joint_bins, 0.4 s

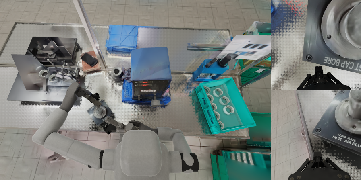R joints 28 7 -78 -106 54 42 -15, 186 281 53, 6 87 -50, 93 -23 -29, 0. L joints 67 110 -49 -88 -13 -28 -63, 411 352 54, 3 -29 -96, -78 60 -21, 0. Camera 77 26 1145, 37 2 -93, 3 -100 -1

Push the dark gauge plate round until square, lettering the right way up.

145 181 145 112 133 119 170 0 97 43 124 85 182 136 108 0
